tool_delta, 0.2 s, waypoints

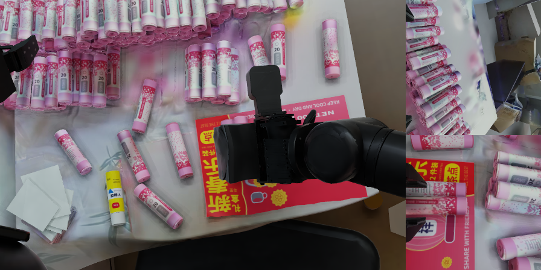R -140 805 170, -39 90 21, 92 37 13, 36. L -508 593 355, 27 58 77, 95 0 -33, 105. Camera 852, -26 94 23, 96 27 0

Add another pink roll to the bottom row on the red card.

R505497491500500500500
